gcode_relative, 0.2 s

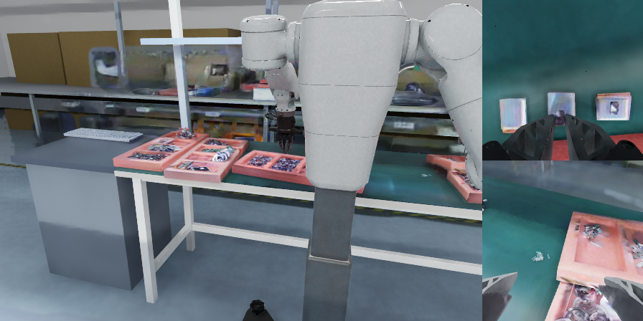R 356 -418 166, 74 28 -61, 36 -93 0, 79. L 526 221 34, 7 -2 -100, -24 -97 0, 7. Camera -859 0 464, 91 28 -32, 29 -96 0

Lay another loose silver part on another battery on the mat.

T2 G91 G1 X0.4 Y-0.4 Z-10.2 A0.0 B0.0 C0.0 S0.0
